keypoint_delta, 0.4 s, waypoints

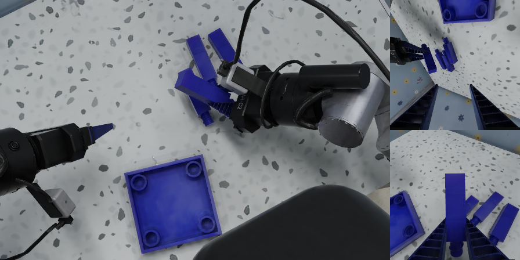R 37 894 210, -75 64 20, 32 8 94, 30. L -165 810 132, 57 75 32, -79 61 -2, 56. Camera 1012, 0 99 16, 100 0 0

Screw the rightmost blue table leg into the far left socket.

R483501478496488502471482448 L511512516542488470521478468
